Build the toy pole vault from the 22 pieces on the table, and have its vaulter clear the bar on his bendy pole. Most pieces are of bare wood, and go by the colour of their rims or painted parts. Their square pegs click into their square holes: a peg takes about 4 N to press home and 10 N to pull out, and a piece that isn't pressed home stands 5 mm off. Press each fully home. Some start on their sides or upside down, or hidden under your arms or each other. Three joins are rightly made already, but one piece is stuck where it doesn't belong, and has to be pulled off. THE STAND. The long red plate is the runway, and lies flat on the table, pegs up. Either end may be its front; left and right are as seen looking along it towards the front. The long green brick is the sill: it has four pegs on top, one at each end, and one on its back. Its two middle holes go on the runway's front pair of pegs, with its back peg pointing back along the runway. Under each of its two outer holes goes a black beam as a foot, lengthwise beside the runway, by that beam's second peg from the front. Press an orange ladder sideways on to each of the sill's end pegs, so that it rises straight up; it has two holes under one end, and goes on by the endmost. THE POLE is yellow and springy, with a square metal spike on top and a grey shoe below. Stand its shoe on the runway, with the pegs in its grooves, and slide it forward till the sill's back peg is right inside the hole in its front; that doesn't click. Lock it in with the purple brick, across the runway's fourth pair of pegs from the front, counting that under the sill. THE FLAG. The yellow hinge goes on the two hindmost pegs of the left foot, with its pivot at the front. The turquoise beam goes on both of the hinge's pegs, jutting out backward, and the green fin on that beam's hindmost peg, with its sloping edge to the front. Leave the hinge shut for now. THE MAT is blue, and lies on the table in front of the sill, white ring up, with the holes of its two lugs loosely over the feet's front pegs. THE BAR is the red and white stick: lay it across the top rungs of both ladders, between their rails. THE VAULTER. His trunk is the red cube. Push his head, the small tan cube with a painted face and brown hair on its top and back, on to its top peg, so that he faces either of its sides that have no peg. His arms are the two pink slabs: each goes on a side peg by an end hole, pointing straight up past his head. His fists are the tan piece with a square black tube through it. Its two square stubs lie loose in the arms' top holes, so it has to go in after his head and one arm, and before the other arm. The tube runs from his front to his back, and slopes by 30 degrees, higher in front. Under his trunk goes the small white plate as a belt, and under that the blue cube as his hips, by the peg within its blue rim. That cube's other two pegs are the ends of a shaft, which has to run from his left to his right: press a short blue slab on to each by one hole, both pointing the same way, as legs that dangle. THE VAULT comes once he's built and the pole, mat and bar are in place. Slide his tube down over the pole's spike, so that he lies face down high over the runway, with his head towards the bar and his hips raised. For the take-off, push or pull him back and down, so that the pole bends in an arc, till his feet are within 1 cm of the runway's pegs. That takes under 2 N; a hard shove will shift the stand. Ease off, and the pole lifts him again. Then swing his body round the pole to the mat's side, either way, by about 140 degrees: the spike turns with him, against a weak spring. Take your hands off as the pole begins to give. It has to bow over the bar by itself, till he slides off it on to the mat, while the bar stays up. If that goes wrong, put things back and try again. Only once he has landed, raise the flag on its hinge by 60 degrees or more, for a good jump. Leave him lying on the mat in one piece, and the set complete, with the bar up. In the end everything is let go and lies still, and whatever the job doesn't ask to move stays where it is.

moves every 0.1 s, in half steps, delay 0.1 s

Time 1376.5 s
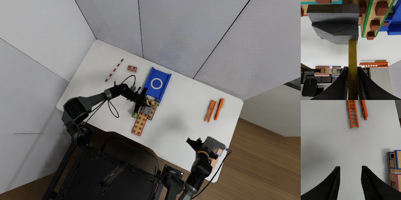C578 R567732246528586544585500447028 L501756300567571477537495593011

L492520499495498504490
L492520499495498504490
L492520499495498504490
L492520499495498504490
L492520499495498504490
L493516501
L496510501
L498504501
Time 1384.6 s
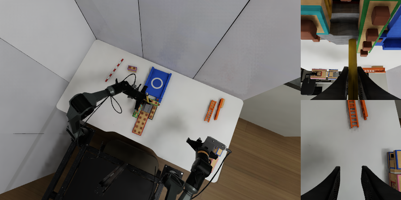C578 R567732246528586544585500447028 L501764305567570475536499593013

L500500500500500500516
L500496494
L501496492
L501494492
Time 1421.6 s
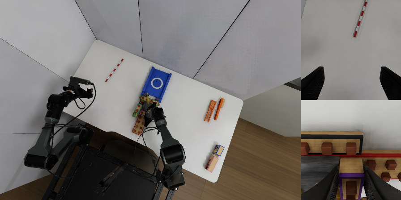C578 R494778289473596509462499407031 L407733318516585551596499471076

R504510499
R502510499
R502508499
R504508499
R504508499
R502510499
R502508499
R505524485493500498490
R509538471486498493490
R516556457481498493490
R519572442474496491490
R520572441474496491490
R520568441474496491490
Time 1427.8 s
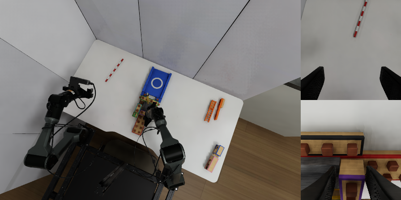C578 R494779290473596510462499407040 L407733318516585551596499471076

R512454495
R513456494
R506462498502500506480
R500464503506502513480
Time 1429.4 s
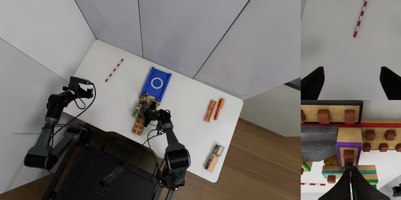C578 R489769291448583520462499407000 L407733318516585551596499471076

R506498498
R506498498
R506498498
R507498499
R507498499
R506498498
R503498497
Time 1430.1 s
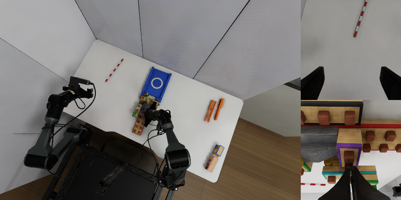C578 R489769291448583520462499407000 L407733318516585551596499471076

R503498497
R504498499
R504498499
R504498499
R504498499
R504498499
R503496500
R501496502
R500496500
R500496500
R500496500
R500496500
R500496500
R500496500
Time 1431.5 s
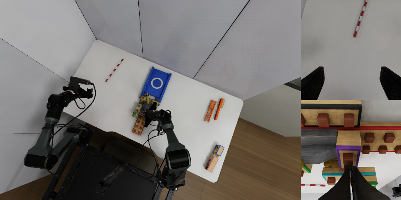C578 R489770291449583520462498408000 L407733318516585551596499471076

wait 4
R503502503
R505502506
R504506505
R501508504
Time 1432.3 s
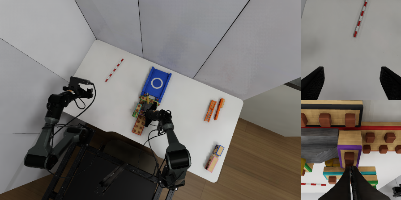C578 R490769291449583520462499408000 L407733318516585551596499471076

R503526495495500497500
R507544483490498495500
R511560472485498495500
R513572463482496492500
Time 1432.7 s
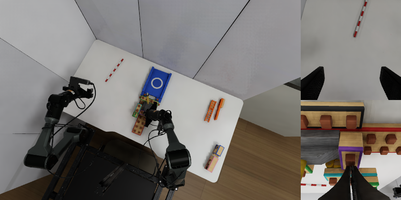C578 R490770291449583520462499408000 L407733318516585551596499471076

R511572461481496493500
R510570462481496493500
R510568465482496492500
R510566465482496492500
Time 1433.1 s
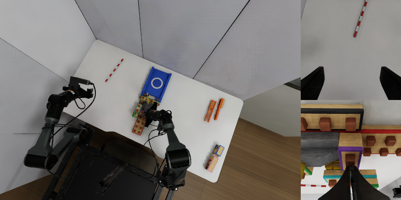C578 R490771291449583520462499408000 L407733318516585551596499471077

R506544479488498495500
R500524494495500497500
R498512501499500498500
R497502508500500500500
R498496507
R498490501
R499494498
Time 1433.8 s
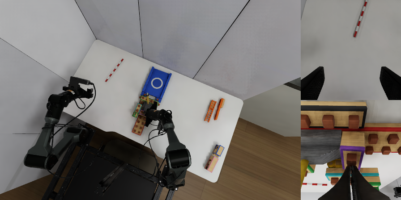C578 R490770292449583521461500408000 L407733318516585551596499471077

R500496500
R497496500
R496496501
R497496500
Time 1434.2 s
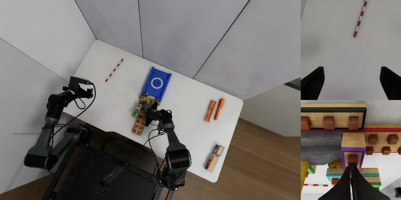C578 R491770292449584521461499408000 L407733318516585551596499471077

R497496500
R497496500
R496496501
R496496501
R497496500
R497496500
R497496500
R497496500
R497496500
R496496501
R496498498
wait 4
R493498498501500504500
R489496499504500507500
R486500499505498512500
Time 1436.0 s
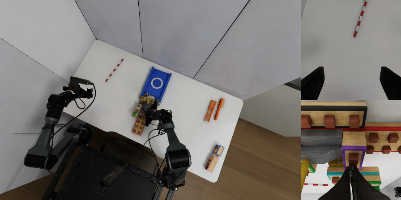C578 R490769292449583521461499408000 L407733318516585551596499471077

R485504497505498512500
R486510499505500512500
R489516499503502510500
R496518501502502506500
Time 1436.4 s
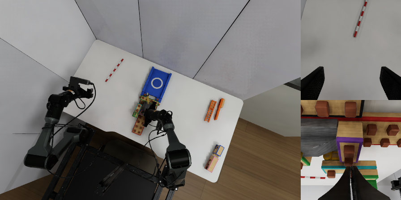C578 R487768291442579522463499407000 L407733318516585551596499471077

R501520502
R506518500
R507516499
R508516501
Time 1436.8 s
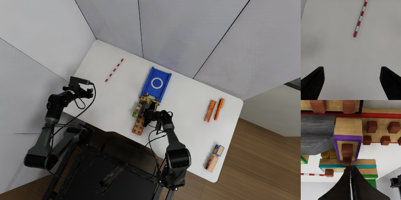C578 R486768291440577523464500407000 L407733318516585551596499471077

R508516501
R508516501
R507516502
R506516500
R506516500
R506516500
R506516500
R506516500
R506512500
R504508499
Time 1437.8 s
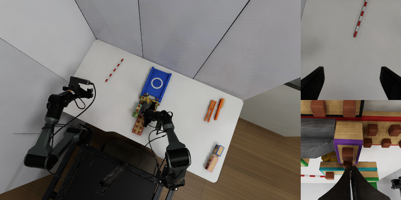C578 R486770292441577523463499407000 L407733318516585551596499472077

R503504500
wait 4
R504506502
R505512503
R504512502
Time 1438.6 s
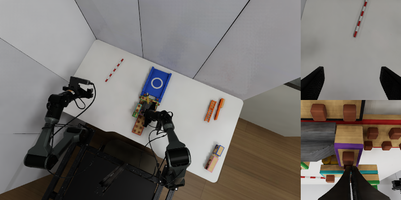C578 R487771292441577523462499407000 L407733318516585551596499472077

R503510500
R506526492497500497500
R508540485493500495500
R510544481492500494500
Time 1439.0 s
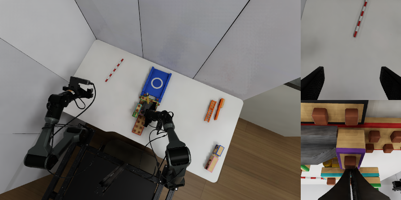C578 R487772292441577524462500407000 L407733318516585551596499472077

R510550475489498494500
R513556473487498490500
R514560470487498490500
R514562470487498490500
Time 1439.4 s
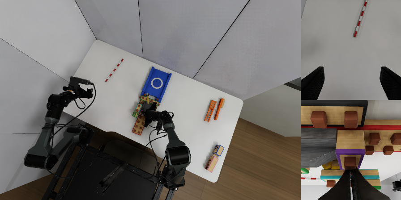C578 R487773292441577524462499408000 L407733318516585551596499472077

R515560469488498489500
R517564467485498489500
R517564467485498489500
R517568464485498489500
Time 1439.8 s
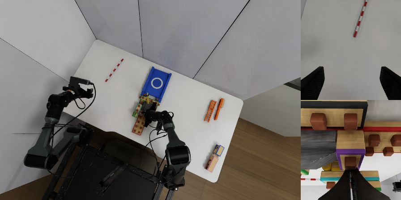C578 R487773292441577524462499408000 L407733318516585551596499472077

R518572463484498487500
R518570463484498487500
R518570463484498487500
R518570463484498487500
R518570463484498487500
R518570463484498487500
R518570463484498487500
R518570463484498487500
R518570463484498487500
R518570463484498487500
R518570463484498487500
R518570463484498487500
R518570463484498487500
R512546477491498492500
R505524490496498495500
R500510497499500498500
R497498503502500499500
R497492500
R499484498
R504474499
R509464498
R504468499
R500474500
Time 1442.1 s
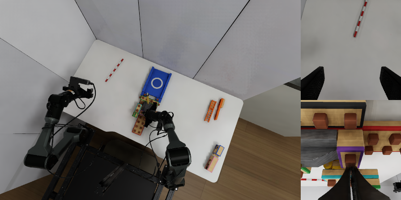C578 R488772291442578524461500408000 L407733318516585551596499472077

R497480500
R497482500
R496482501
R496482501
R496482501
R496482501
R496482501
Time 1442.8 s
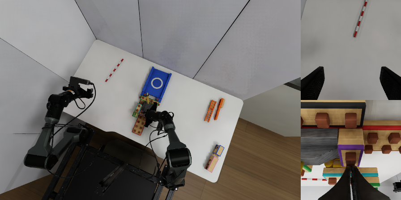C578 R489771291443578524461499408000 L407733318516585551596499472077

R496484501
R498490501
R498494501
hold
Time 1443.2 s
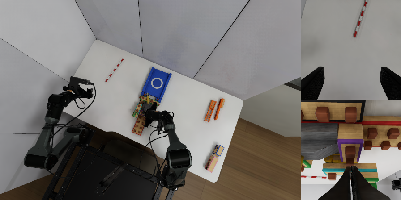C578 R488769291442578524462500407000 L407733318516585551596499472077

hold
R512482495
R525466489
R556450494508492493500
R580444497514484488500
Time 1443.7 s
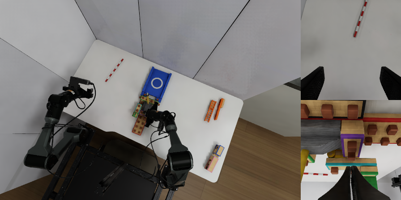C578 R491765291442577525462501407000 L407733318516585551596499472077

R605454515524472476500
R620466532532462467500
R627480541536454459514
R629490539536450456506
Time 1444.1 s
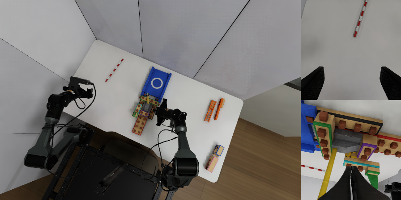C578 R508757295448581527477517404002 L407733318516585551596499472077

R632498537532448454509
R632508534526448454507
R634514527521450453516
R636518523518450453512
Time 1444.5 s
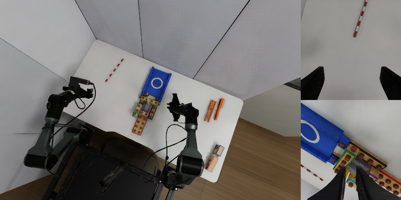C578 R530754301461587531509537408016 L407733318516585551596499472077

R636520517515450453516
R636520514512450453512
R637520509508452454517
R639520505505452454512
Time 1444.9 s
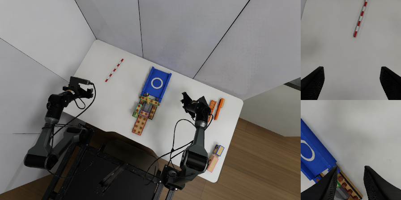C578 R552756304476592531542539418038 L407733318516585551596499472077

R638524498501452455516
R638526495499452456511
R637530490495454457505
R636532486493454458500
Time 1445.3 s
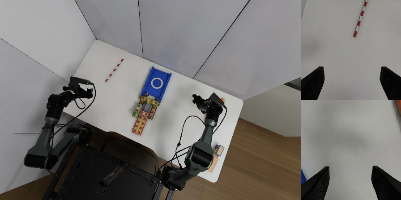C578 R575759303492595529569526433057 L407733318516585551596499472077

R634542485490456461500
R630550483489458462500
R601564492490466469500
R576576503492476478500
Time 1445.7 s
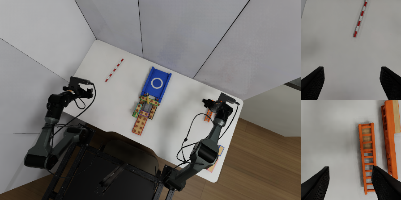C578 R596765299505597523586507450057 L407733318516585551596499472077

R543554510497486487500
R522530513502492493500
R510510512503494495500
R510502512505496496500
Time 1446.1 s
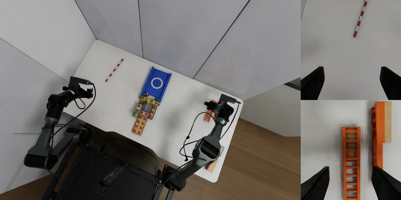C578 R602773298509598520590501456057 L407733318516585551596499472077

R508504512505496496500
R508506509
R505506509
R505508509
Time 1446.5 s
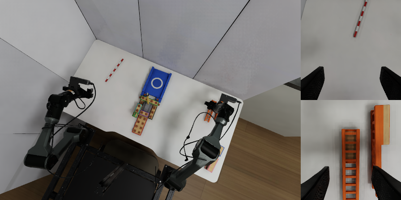C578 R603773299509597520590500457057 L407733318516585551596499472077

R505508509
R505508509
R505508509
R505506509
R505508509
R504506507
R504506505
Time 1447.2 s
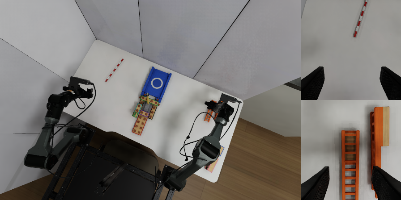C578 R603773299510597521590500457057 L407733318516585551596499472077

R502506506
R502506506
R502506506
R502506506
R502506506
R503504503
R503504503
